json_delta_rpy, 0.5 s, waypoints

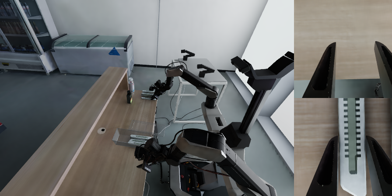R 483 -516 15, 65 -4 -76, -6 -100 0, 22. L 500 204 136, 71 -4 -70, -6 -100 0, 33. Camera 422 538 864, 8 -78 -62, -99 -11 0

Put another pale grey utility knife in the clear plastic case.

{"right": {"position": {"x": -0.8, "y": 59.0, "z": 62.0}, "rotation": {"roll": 0.2, "pitch": 0.7, "yaw": 0.1}, "grip": 0.00}, "left": {"position": {"x": -0.1, "y": -0.2, "z": 0.0}, "grip": 0.32}}
